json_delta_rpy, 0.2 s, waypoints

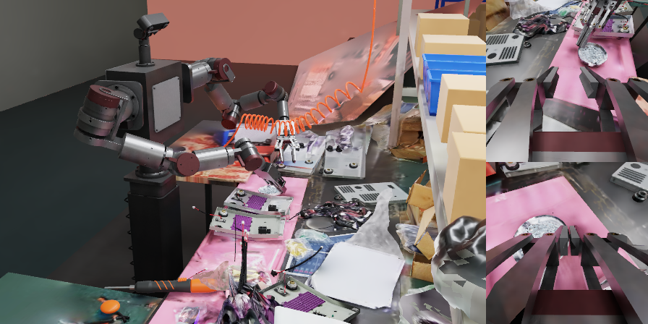R 425 187 36, 23 67 -70, 95 -32 0, 3. L 401 368 95, 31 -73 -60, -92 -39 0, 37. Camera 937 -1679 855, -32 88 -34, 94 34 0

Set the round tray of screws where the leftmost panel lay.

{"right": {"position": {"x": -1.9, "y": -0.7, "z": -4.0}, "rotation": {"roll": -0.5, "pitch": 0.5, "yaw": 0.4}, "grip": 0.00}, "left": {"position": {"x": -0.2, "y": -0.4, "z": 0.2}, "rotation": {"roll": -0.1, "pitch": 0.1, "yaw": 0.1}, "grip": 0.46}}
